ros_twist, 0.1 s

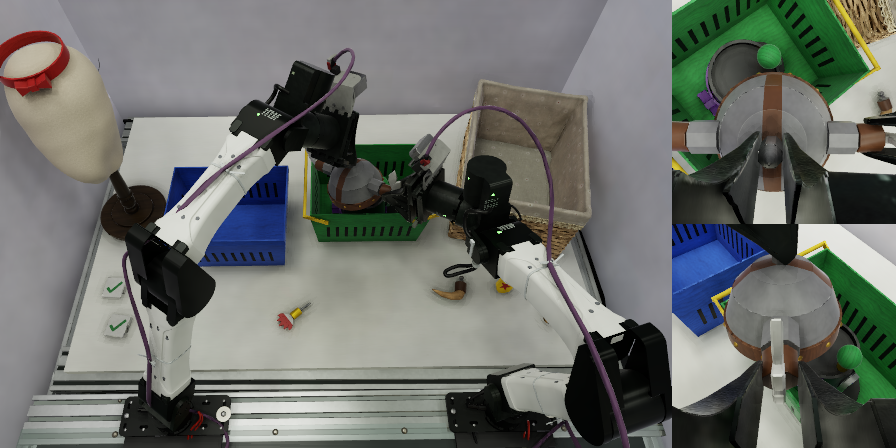R 348 -103 242, 59 78 -20, 80 -60 4, 24. L 412 -27 265, 49 -58 -65, -60 -77 23, 15. Camera -162 3 941, 53 0 -85, -1 -100 0

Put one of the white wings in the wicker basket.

right_twist: {linear: {x: -0.037, y: -0.040, z: 0.012}, angular: {x: -0.11, y: 0.08, z: -0.10}}
right_gripper: {position: 0.000}
left_twist: {linear: {x: -0.016, y: -0.019, z: 0.003}, angular: {x: -0.02, y: 0.00, z: -0.04}}
left_gripper: {position: 0.000}
